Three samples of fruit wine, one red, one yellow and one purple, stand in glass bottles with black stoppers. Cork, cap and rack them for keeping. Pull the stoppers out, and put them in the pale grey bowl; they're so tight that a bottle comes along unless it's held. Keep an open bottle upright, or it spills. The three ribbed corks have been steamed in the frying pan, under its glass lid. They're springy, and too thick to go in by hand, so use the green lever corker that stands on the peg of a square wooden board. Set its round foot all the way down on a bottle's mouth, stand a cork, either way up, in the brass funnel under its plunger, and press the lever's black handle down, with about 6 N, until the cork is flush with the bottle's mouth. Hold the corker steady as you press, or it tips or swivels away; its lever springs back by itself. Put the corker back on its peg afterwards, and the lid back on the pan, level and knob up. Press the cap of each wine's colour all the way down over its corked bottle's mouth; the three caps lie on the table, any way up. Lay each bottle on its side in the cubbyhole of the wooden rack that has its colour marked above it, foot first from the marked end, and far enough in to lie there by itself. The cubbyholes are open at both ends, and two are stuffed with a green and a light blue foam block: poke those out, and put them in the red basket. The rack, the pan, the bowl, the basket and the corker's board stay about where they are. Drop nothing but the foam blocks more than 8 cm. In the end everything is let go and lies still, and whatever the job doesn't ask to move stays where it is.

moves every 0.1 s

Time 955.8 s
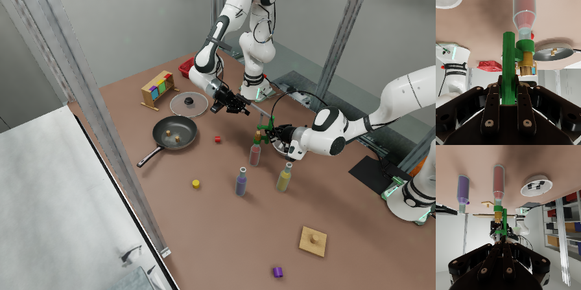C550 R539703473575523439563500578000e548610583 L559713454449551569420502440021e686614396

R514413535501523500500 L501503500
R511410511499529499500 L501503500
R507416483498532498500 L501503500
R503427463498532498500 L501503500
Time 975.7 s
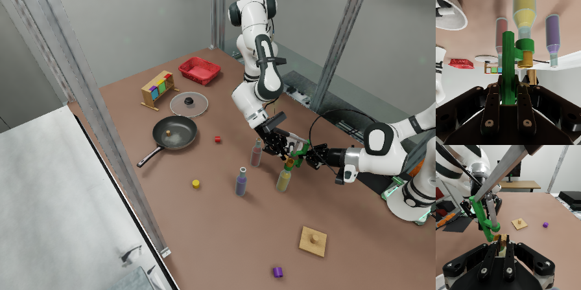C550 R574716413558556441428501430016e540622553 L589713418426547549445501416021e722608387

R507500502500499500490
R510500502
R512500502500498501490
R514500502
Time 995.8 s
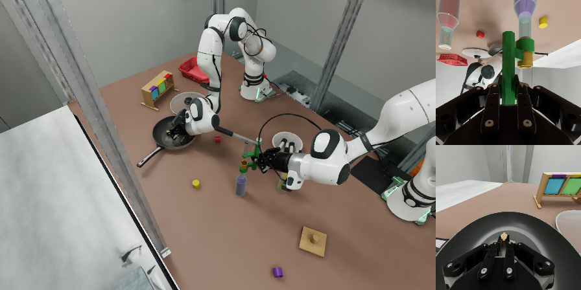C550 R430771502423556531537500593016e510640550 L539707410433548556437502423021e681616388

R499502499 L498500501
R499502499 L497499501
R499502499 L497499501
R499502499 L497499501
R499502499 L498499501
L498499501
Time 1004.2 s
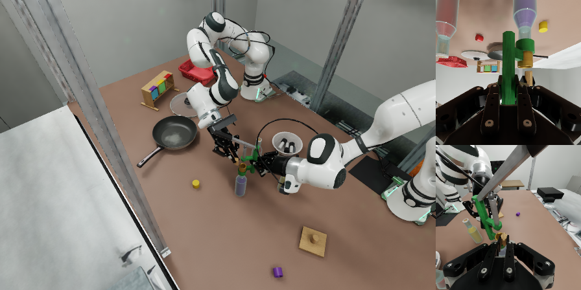C550 R522716409552556435421501439016e489655566 L538713410432548556437502422021e678618388

R510499496500498500490 L501503500
R512500496 L501503500
R513500496500498500490 L501503500
R513500495 L501503500
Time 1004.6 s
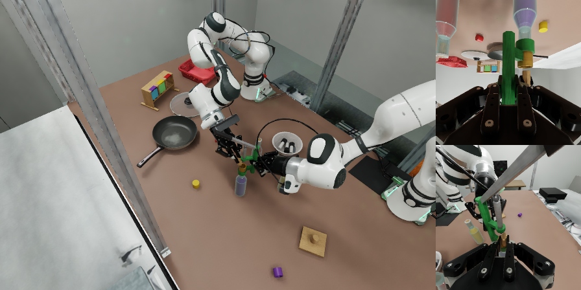C550 R525715409553556436422501437016e490655565 L538713411432548556437502422021e678618388

R513500495500498500490 L501503500
R511500496 L501503500
R508500496 L501503500
R504500497 L501503500
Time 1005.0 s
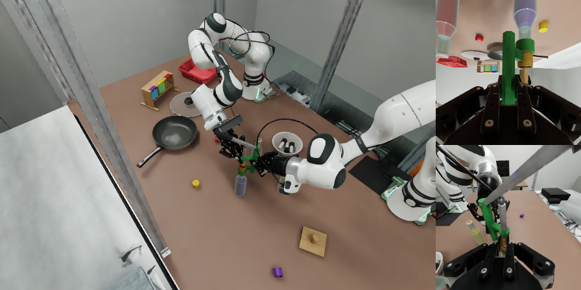C550 R529716408554556437423501436016e490655564 L538713411432548556437502422021e678618388

R501500497 L501503500
R500500497 L501503500
R500500497 L501503500
R500500497 L501503500
R500500497 L501503500
R500500497 L501503500
R500500497 L501503500
R500500497 L501503500
R500500497 L501503500
R499502497 L501503500
R499503497 L501503500
R499504497 L501503500
R498506497 L501503500
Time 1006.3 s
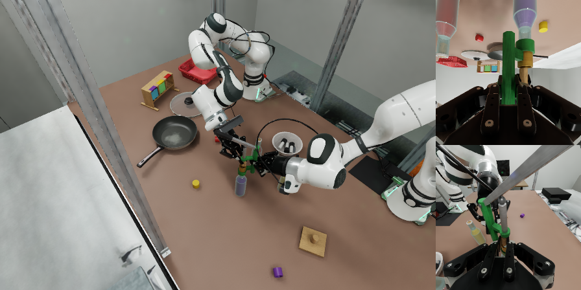C550 R529716408554556437424502435016e490655563 L538713411432548556437502422021e678618388

R497507497 L501503500
R496508497 L501503500
R495507497 L501503500
R495507498 L501503500
R495507498 L501503500
R495507498 L501503500
R495507498 L501503500
R495507498 L501503500
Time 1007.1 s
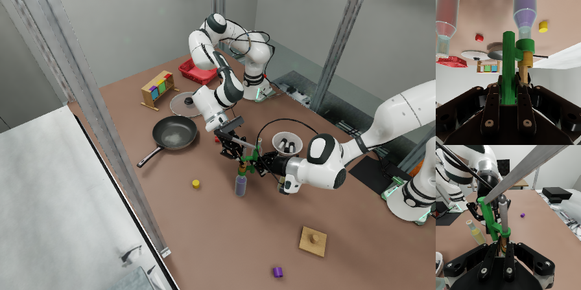C550 R530717408554556437424502435016e490655563 L538714410432548556437502422021e678618388

R495507498 L501503500
R495507498 L501503500
R496507499 L501503500
R496507499 L501503500
R496507499 L501503500
R496506499 L501503500
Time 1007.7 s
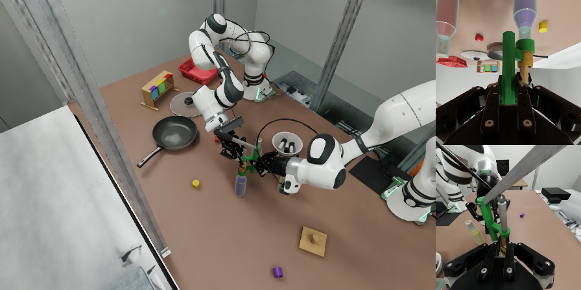C550 R529717407554556437423501436016e491655562 L538714410432548556437502422021e678618388

R496505500 L501503500
R499500499 L501503500
R500493499 L501503499
R500491499 L501503500
R500490499 L501503500
R500490499 L501503500
R500490499 L501503500
R501491499 L501503500
R501491499 L501503500
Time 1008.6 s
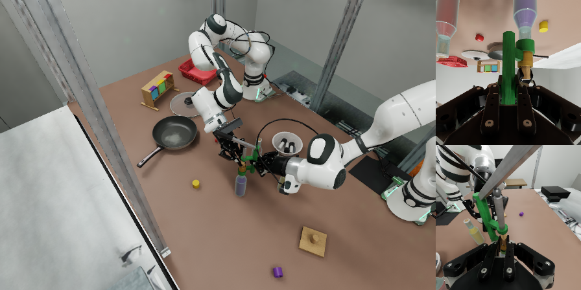C550 R528719407553556437423502437016e490655562 L538714411433547557437502423021e678618388

R501491500 L501503500
R501493501 L501503500
R502495502 L501503500
R501497502 L501503500
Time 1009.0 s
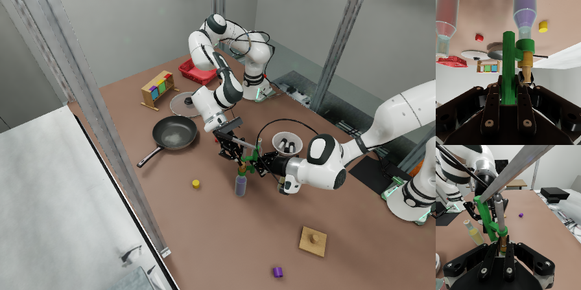C550 R528717407553556436423501436016e490655562 L538714410432547557437502423021e678618388

R501498502 L501503501
R501500503 L501503500
R500503503 L501503500
R500504503 L501503500
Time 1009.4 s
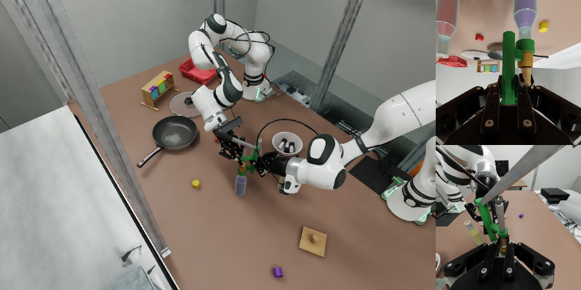C550 R528716407553556436423501436016e490655563 L538714410433547557437503423021e678618388

R500504502 L501503500
R500505501 L501503500
R501506500 L501503500
R501507500 L501503500
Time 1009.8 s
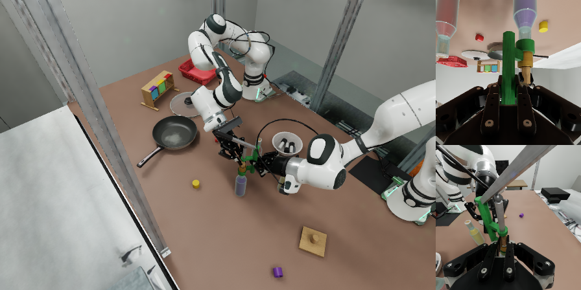C550 R528717407554556437423502436016e490656563 L538714410433547557437503423021e678618388

R500507500 L501503500
R500506500 L501503500
R500505500 L501503500
R499505500 L501503500
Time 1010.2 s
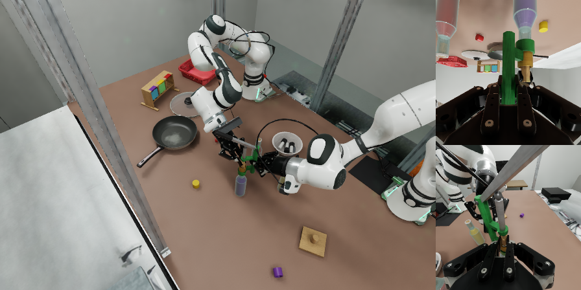C550 R528718407554555437423502436016e490657563 L538714410433547557437503423021e678618388

R499504500 L501503500
R499504500 L501503500
R500503499 L501503500
R500502499 L501503500
R500502499 L501503500
R500502499 L501503500
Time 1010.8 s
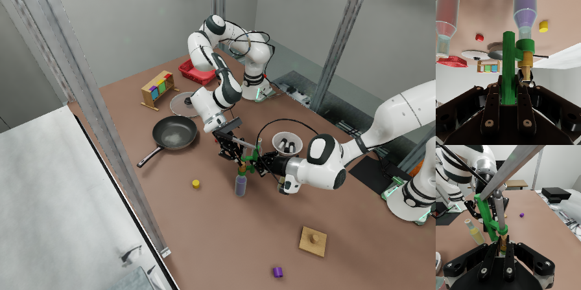C550 R528718407554555437424502436016e490657563 L538714411433547557437503423021e678618388

L501503500
L501503500
L501503500
L501503500
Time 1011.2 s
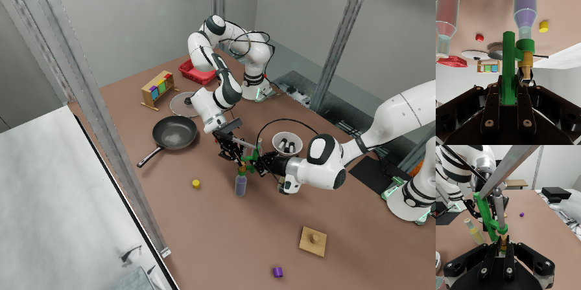C550 R528719407554556437423502436016e490657562 L538714411433547557437503423021e678618388

L501503500
L501503500
L501503500
L501503500
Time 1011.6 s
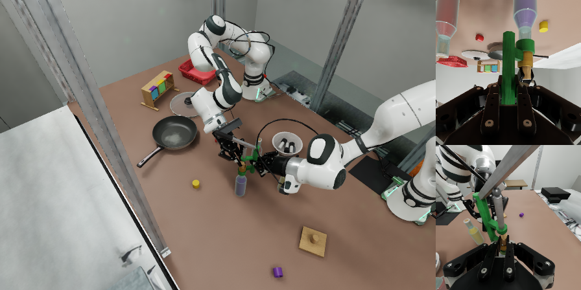C550 R528719407554555437423501436016e490657562 L538714411433547557437503423021e678618388

R501499500500500500514 L501503500
R501499500500500500513 L501503500
R501499500500500500513 L501503500
L501503500
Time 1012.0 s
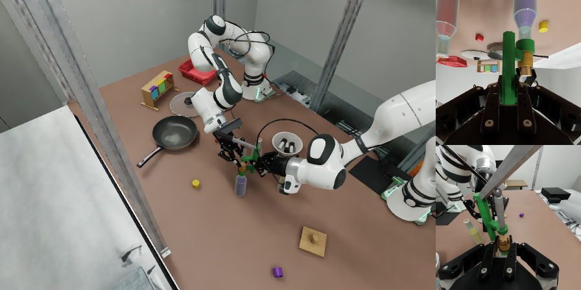C550 R528719407554555437423501436029e490657562 L538714410433547557437503423021e678618388

L501503500
L501503500
L501503500
L501503500
L501503500
L501503500
L501503500
R498498502 L501503500
R498497503 L501503500
R495493506 L501503500
R493490509 L501503500
R488484514 L501503500
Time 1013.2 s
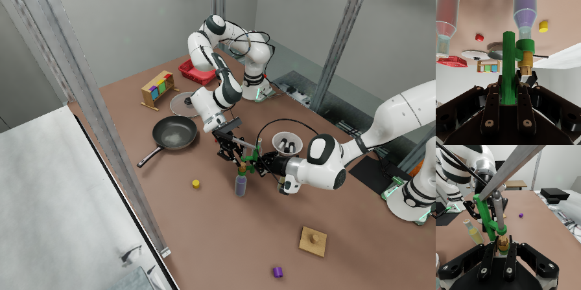C550 R527717407553555436423501436029e489656563 L538714410433547557437503423021e678618388

R486481520 L501503500
R485478528 L501503500
R485477535 L501503500
R491474544502499500472 L501503500
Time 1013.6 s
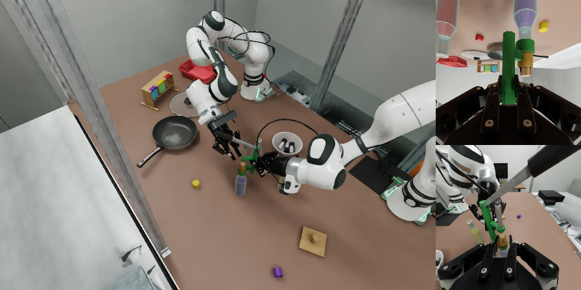C550 R522711411553554435422500437028e488654570 L538714410433547557437503423021e678618388

R496472550502499500471 L501503500
R505463556503501500473 L501503500
R511456561504504500489 L501503500
R513442558505508500500 L501503500
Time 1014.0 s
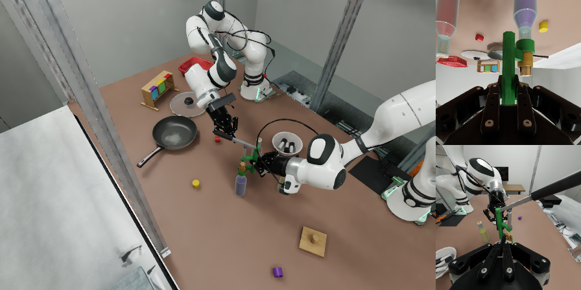C550 R521698424552553433422499438000e488647584 L538714410433547557437503423021e678618388

R512433553506512501500 L501503500
R506427532505518501500 L501503500
R501426512505522502500 L501503500
R493435482504526501500 L501503500
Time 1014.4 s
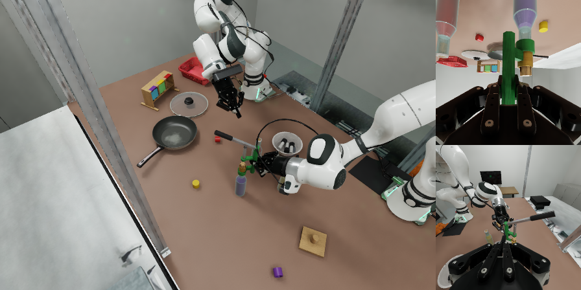C550 R524674434543553427414500449000e497633597 L538714410433547557437503423021e678618388

R488443458502529501500 L501503500
R482458439500528500500 L501503500
R478466428499527500500 L501503500
R477476429498523500500 L501503500
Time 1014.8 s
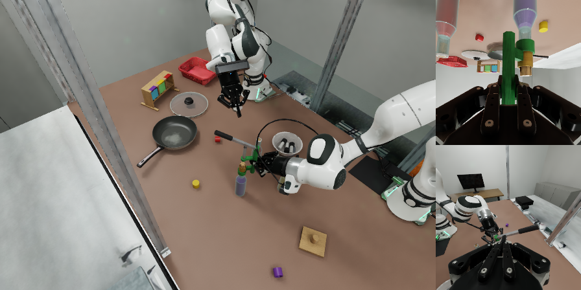C550 R522664420525554419404501471000e512622587 L538714410433547557437503423021e678618388

R478481435497519500500 L501503500
R479485448496515500500 L501503500
R479489460496512499500 L501503500
R475497472497509498500 L501503500
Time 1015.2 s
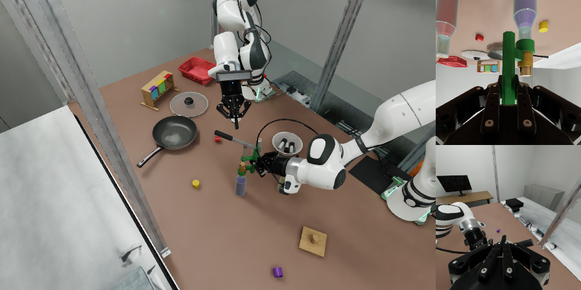C550 R518663405513552415401497484000e521620573 L538714410433547557437503423021e678618388

R473503480498506497500 L501503500
R469511486499505496500 L501503500
R468517489499503496500 L501503500
R469526490498502496500 L501504500
